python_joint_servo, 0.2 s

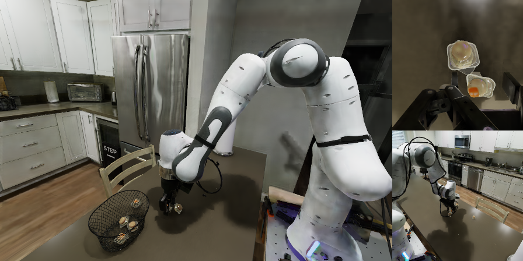R joints 6 25 6 -130 -3 155 6, 521 119 28, -1 2 -100, -16 99 2, 59. Camera 226 562 575, 39 -86 -34, -90 -44 8
arm.servo_j([0.103, 0.441, 0.107, -2.261, -0.059, 2.701, 0.113])
arm.gripper.move(0.059)

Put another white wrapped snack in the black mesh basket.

arm.servo_j([0.133, 0.485, 0.082, -2.219, -0.082, 2.706, 0.157])
arm.gripper.move(0.058)
